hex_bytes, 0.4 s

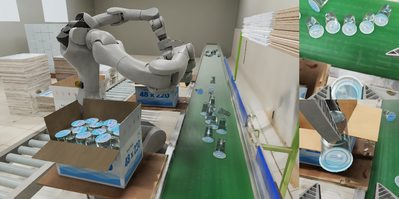R 193 355 1246, 4 61 79, 100 -3 -3, 69. L 172 308 1333, 36 93 -3, -7 0 -100, 38. Camera 646, 0 34 94, 100 0 0

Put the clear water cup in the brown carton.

40FAC854377F7DC86D6A97972B176A8D0827590CB9
